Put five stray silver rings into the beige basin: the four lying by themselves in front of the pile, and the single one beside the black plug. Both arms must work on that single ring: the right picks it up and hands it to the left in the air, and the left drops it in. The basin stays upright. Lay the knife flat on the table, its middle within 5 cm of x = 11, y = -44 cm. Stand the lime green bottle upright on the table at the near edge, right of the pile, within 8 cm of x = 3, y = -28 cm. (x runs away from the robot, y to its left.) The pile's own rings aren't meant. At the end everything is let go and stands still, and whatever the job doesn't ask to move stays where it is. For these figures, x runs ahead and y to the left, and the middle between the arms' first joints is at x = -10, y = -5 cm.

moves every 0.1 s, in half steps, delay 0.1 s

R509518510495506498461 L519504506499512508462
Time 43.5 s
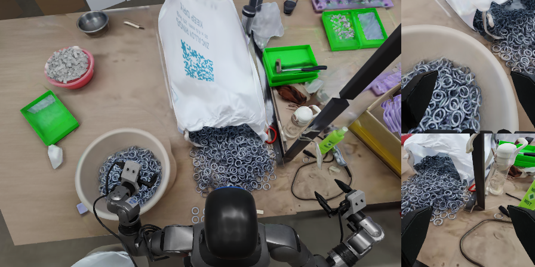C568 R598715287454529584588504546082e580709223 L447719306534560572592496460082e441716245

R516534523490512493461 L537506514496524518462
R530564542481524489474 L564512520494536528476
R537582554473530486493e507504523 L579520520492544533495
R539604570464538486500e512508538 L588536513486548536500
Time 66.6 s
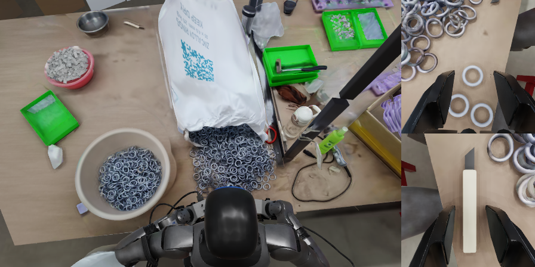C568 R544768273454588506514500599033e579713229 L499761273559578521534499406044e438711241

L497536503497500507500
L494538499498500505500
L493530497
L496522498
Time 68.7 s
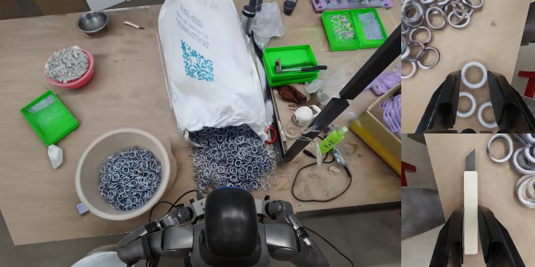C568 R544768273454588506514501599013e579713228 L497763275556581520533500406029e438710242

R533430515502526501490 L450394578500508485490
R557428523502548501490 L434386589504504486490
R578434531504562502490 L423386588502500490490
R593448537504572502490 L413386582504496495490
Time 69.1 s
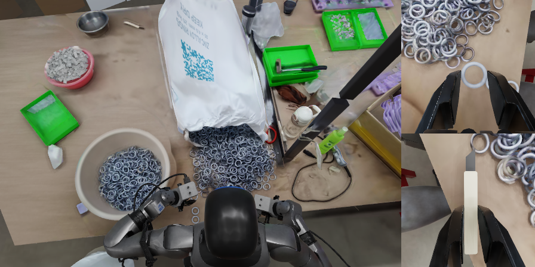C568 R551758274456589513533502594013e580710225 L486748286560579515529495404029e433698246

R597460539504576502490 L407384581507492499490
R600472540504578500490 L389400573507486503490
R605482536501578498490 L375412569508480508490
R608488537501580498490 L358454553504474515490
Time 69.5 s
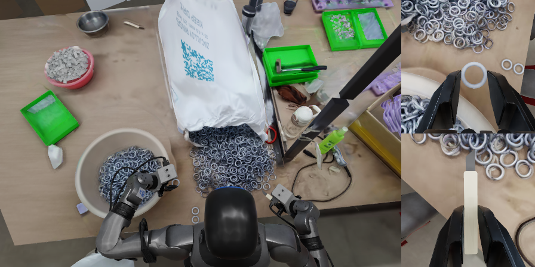C568 R566753280466588532571502571014e578711223 L469733297559580515534493406029e432689246

R609492536501580498490 L349488538503472519490
R607498535500582500490 L355534516500472520490
R608502533500582500490 L364564501499472522490
R610510534498582499490 L393580489498478519490
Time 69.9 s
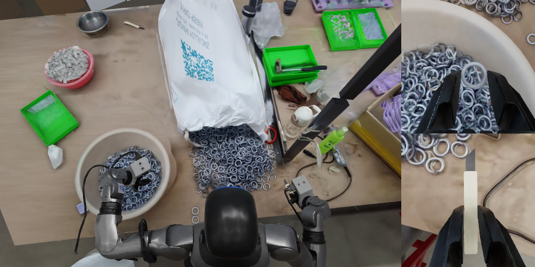C568 R583752288484588545595502531014e577715229 L444734301547586521549495413029e432689246

R612516533499582497490 L414584488496484518490
R612530533497580497490 L445570491499490513490
R607544530497576497490 L465558495500494509490
R582556521497556497490 L481530498502498505490
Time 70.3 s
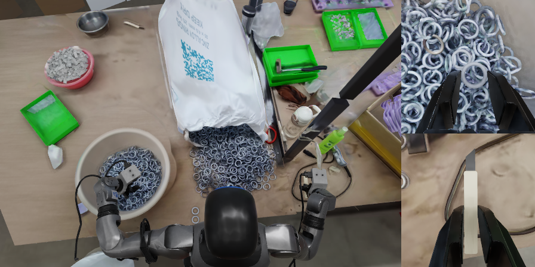C568 R600756296504588548599503485014e576720241 L432749297539590522557496418029e432695247

R560562512497538497490 L488506508505500504490
R538550504500520496490 L490492509
R524534504502510496490 L492488512505498502490
R515512505502504495490 L492486514505498502490
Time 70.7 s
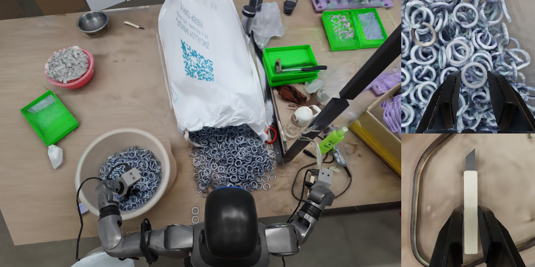C568 R608767297514589543593503464014e572722250 L431753296538590520556495417029e433697247

R513500506 L492486514505498502490
R504500500 L492488512
R504500500 L497492507
L498494505
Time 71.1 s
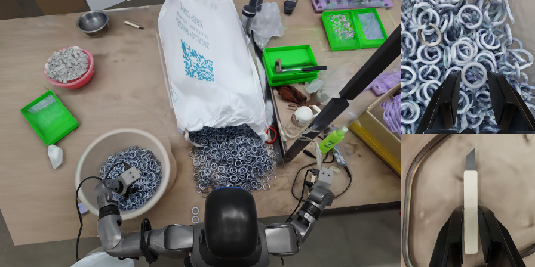C568 R609768298516588544593502463014e572722251 L431752297537590522557497418029e433696247

L498496504
hold
hold
hold
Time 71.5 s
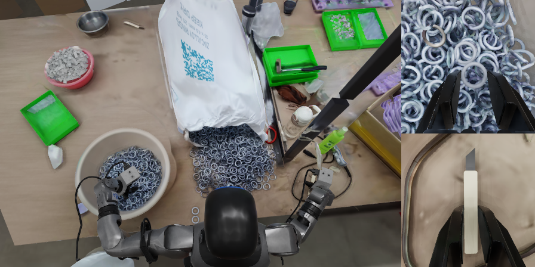C568 R609768298516588544593502463014e572722251 L430752298536590523557498418029e433696247

R503500499500502500530 L501500498500500500516
R503500499500502500529 L501500498500500500516
R503500499498502499523 L500500500500500500512
R503500497498502499505
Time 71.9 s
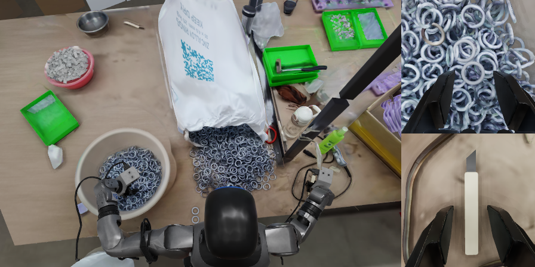C568 R609768299516588545593502464039e572722251 L430752298536591523557498418043e433696247

R503500497
R503500497 L502502496
R502500496 L502502496
R503484499501500498500 L506480501501500498500
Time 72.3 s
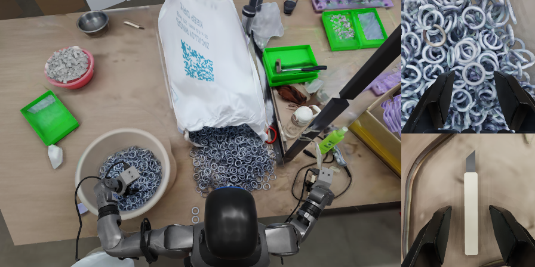C568 R609768299516588545593502463041e572722251 L430752298536591523557498418044e432696247

R504468502503500497500 L513456506504502495500
R508438517518500493500 L543428512512508492500
R513408539533498484500 L570412520518514488500
R520394553548500480500 L605402529526520492500
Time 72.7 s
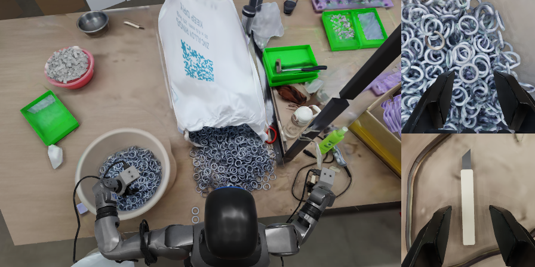C568 R610764298519587546592501461041e572723250 L433745297538590523555498417044e432692245

R518396558555500479500 L624402531529522493500
R522402564561500477500 L641420523529522500500
R525404571562500473500 L647438515526520501500
R529406577561500472500 L648482502522516499500
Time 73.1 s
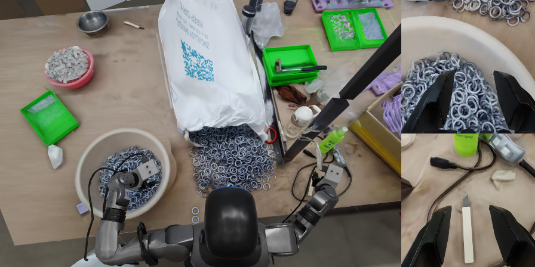C568 R613750306529568567591502459041e569724249 L454730302543585531544511411044e432689243

R530408579559500471500 L648516492518510493500
R525430571545500478500 L628568468513498480500
R521452562533498484500 L609602448507488470500
R511466540520496489500 L582618420502472461500
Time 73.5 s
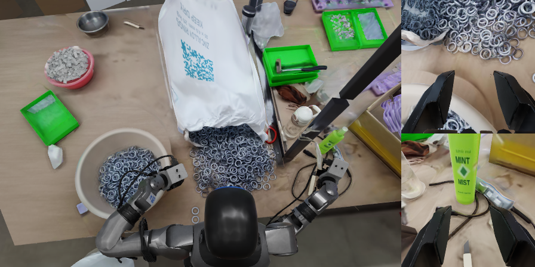C568 R618740317538544581590501457041e566725254 L478733302549577542541522412044e432690246

R505472524512496492500 L561612407500464465500
R500474515509496495500 L539592388495454472500
R498476514508496497500 L528566388495450478500
R497474516509496495500 L517544387491450485500
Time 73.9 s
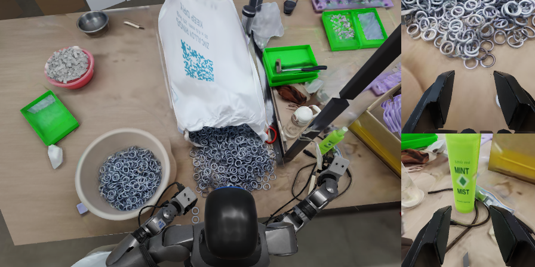C568 R620739319539540583590501457041e566725255 L486752285550568553566510426044e437702231

R495474515509496495500 L512532394488452488500
R497478512508496497500 L510526419488464492500
R496486509505496498500 L512524440490474493500
R498492505 L514514464495486496500
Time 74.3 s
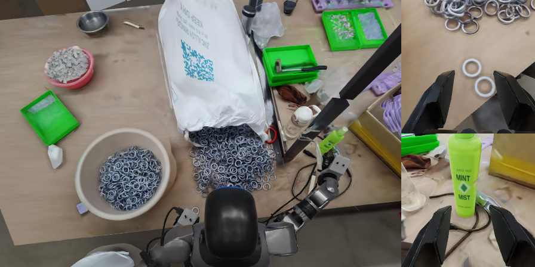C568 R620737320539537584591501458041e566724256 L486759270536570561585503447044e444700216

R498494504 L515506476495494496500
L517498486496500494500
L516496488496500494500
L516496488496500494500
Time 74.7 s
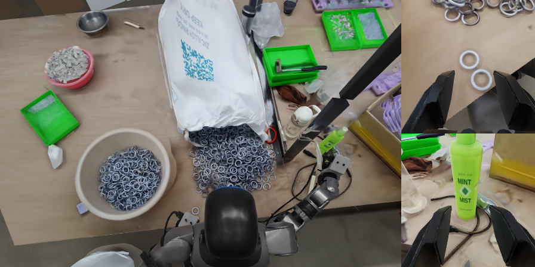C568 R620736321539536585591501458041e566724256 L486761268534571562587503450044e445701214

L516496488496500494500
L513496490
L509496495
L503498497
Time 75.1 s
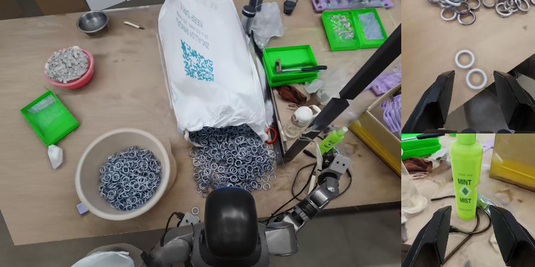C568 R620736321539536585591501458041e566724256 L487761267535571561587501450044e446700214

hold
hold
hold
hold
R503508512497504501540 L503514497488500508500
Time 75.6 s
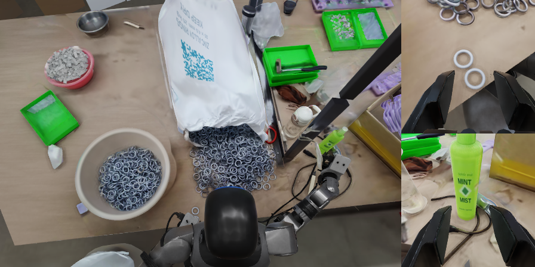C568 R620736321539536585591501458041e566724256 L487761266535571561587500450044e446701214

R506516525497508501540 L504530495474500515500
R514530541495512502527 L504536495476498514500
R520538548493512501508 L501538487482500507500
R527538553491510500500 L499530488490500502500
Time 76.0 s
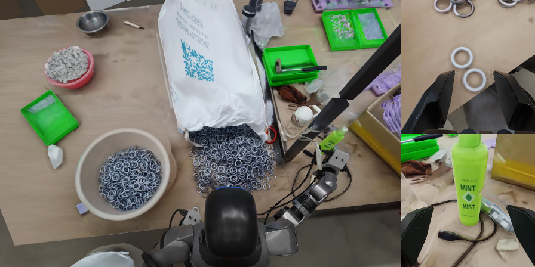C568 R620737325540536584590503456081e566723260 L488764267531577555587501450044e447705215

R529534557492508499500 L497526492
R527528552494506499500 L500514496
R524524544494502499500 L501506498
R517522532
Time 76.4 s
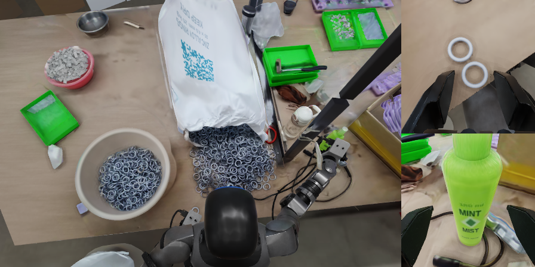C568 R626740337545538581587503450081e572714270 L488768266529580553587501450044e448707215

R512520523
R500520511
R488526503495496502500
R493516501
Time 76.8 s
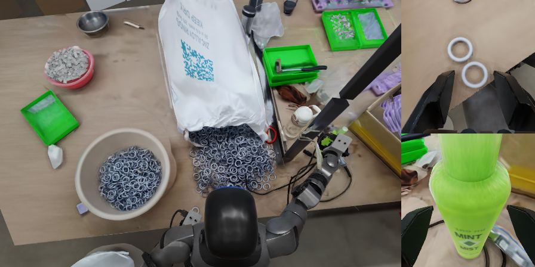C568 R628742340545539580586503450081e577704275 L488768266529580553587501450044e448707215

R498504504
R500502504
hold
hold
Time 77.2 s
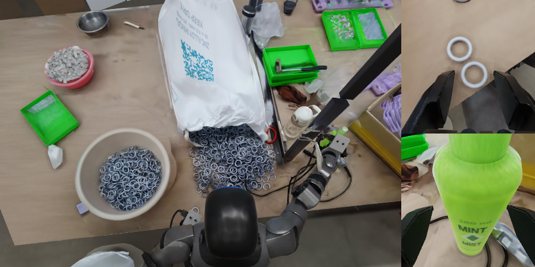C568 R628743340545540580587502451081e577704275 L488768266530580552587500450044e448707215

R500500504
hold
hold
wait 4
R500500500500500500460 L501500498500500500466
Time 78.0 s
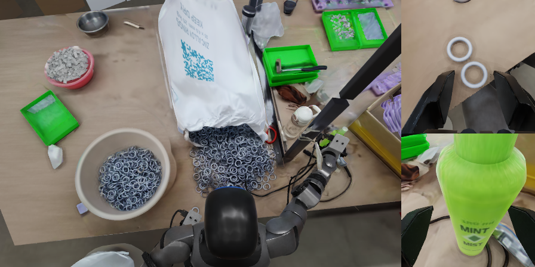C568 R627743340544540580587502451081e577704275 L488768266530580552587500450044e448707215

R500500500500500500460 L500500500500500500466
R500500500500500500463 L500500500500500500480
R500500500500500500482 L500500500500500500482
R500500500500500500486 L500500500502500501482
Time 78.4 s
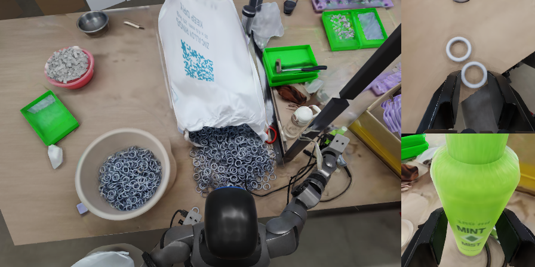C568 R628743340545540580587501450046e577704275 L488768266530580552587500450028e448707215

R500500500500500500486 L500500500502500501482
R500500500500500500486
hold
hold
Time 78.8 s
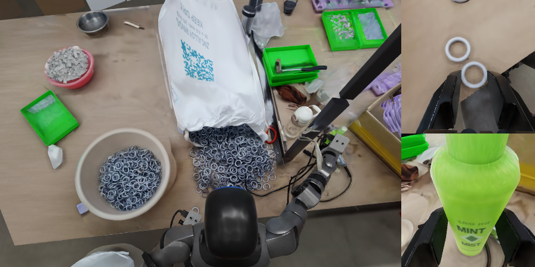C568 R628743340545540580587501451046e577704275 L488768266530580552587500450028e448707215

L500486504
L501470507503504499490
L504446530511516490490
L505430553519526482490
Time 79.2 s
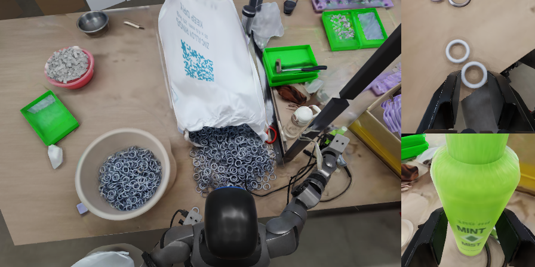C568 R628743340545540580587501451046e577704275 L488765266531579552585501448028e447706216

R503490503 L505414581524536476490
R500488500 L505438563519524482490
R498476499 L502432575521528483490
R499448493501498498490e472556479 L489422589519530487490
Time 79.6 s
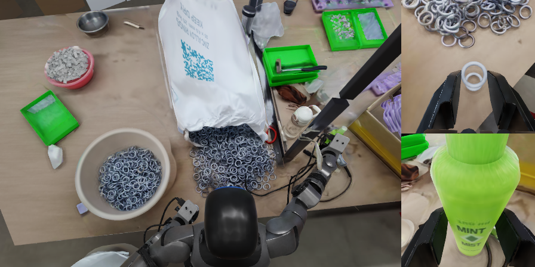C568 R628743340545541580587502451046e577704275 L488755276548570552574499433028e439701223

R492428492 L474406613522536490490
R496410465504486500490 L452402612517524497490
R486414439505474498490 L436402609515516500490e476452559
R467438407505460498490 L409406600514504504490e485454539
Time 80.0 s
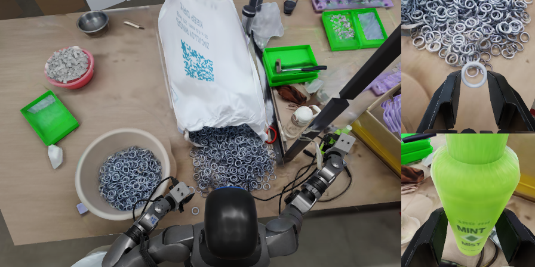C568 R627734335541543581589501455046e574713269 L483741292561564547559503420028e434697233

R450452397508450501490 L393410597514498504490
R436468388509442500490 L374428582510488502490
R427478389510438502490 L360444569506486501490
R420482394511438500490 L353472550503480499490
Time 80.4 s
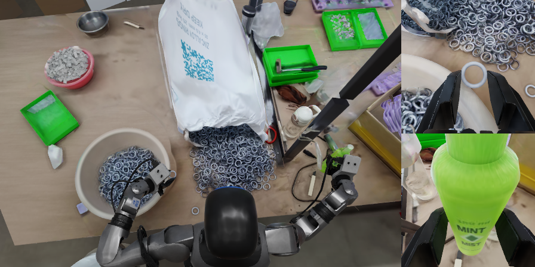C568 R621731317519544588597501478046e577719252 L468732303560565547558505419028e432691238

R412488397511438500490 L349494540498478504490
R403496404512438499490 L356530523491474511490
R398498410510440498490 L361556512485472515490e502520540
R388504422510442498490 L388574505480474520490e503532537
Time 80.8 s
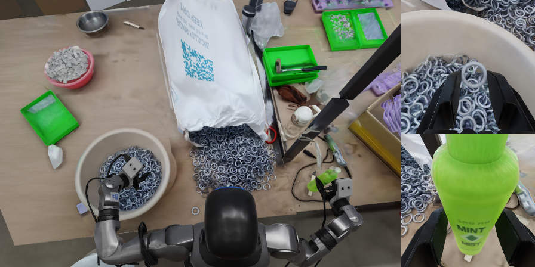C568 R603732297480542589598504520046e573720233 L442735309552569550568501427028e432691243

R384508431508446497490e464486423 L410584499479476523490
R388516448505454498490e465484432 L443576494481484518490
R393520465504462500490 L461558498490488513490
R415528484506476501490 L476524505499494508490
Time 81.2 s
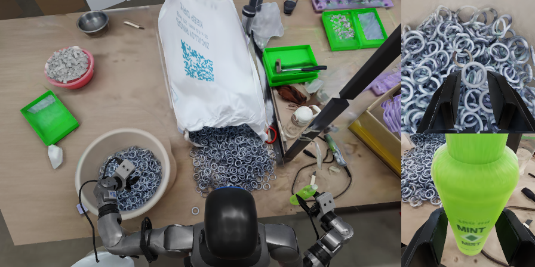C568 R582736286454541579587503550046e567719221 L431750307541580545575498434028e433698248

R438534488504484500490 L482498512504496506490
R468538488499492497490e493488477 L486482518507496503490
R486536487e506482476 L489478519508496501490
R499522488 L489478519508496501490
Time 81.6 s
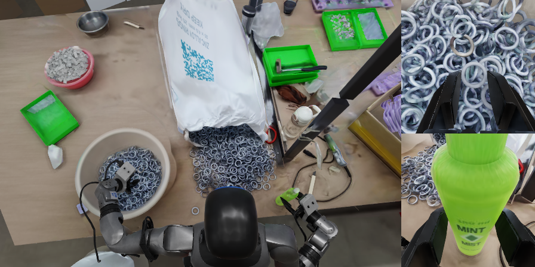C568 R572741285445540574580501559046e562720219 L429754306539582542576498435028e433700249

R502504495503504503490 L489478519508496501490
R508502492499506502490 L490480517508498501490
R509502491499506502490 L493486510
R509502491499506502490 L497492507
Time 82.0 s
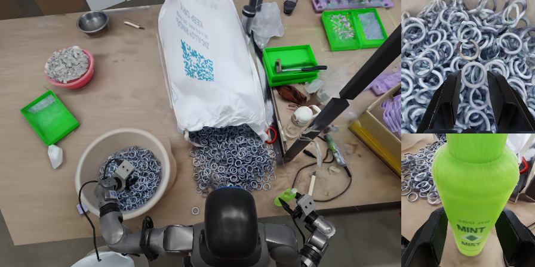C568 R571743285444539573580500560046e564718218 L428752308538581545576500436028e433699250

R509502491499506502490 L498496504
R509502491499506502490
R506502492
R504502495
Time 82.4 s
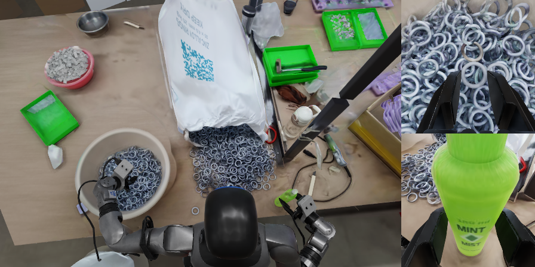C568 R571743284445538575581500559046e563718218 L428752309537580546577501436028e433699250

R503502497
hold
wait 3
R501502498498500499538 L500500500500500500527
R501502498498500499538 L500500500500500500527
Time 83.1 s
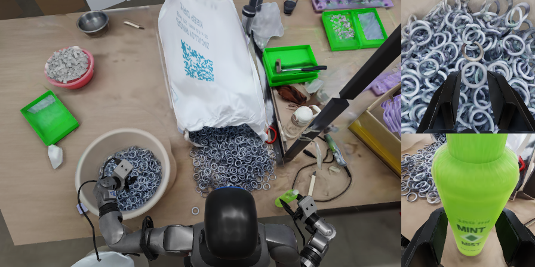C568 R571743284446538575581501558046e563718217 L428752309537581546577501436028e433699250

R497500501500498500528 L500500500500500500519
R498498504500498500508
R498498504
hold
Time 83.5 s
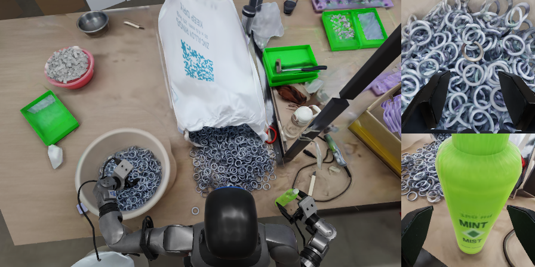C568 R572743284446539575582502558081e563718217 L428752309537581546577501436053e433699250

hold
L504482500
L510464502
R508498488 L534440507502506496500
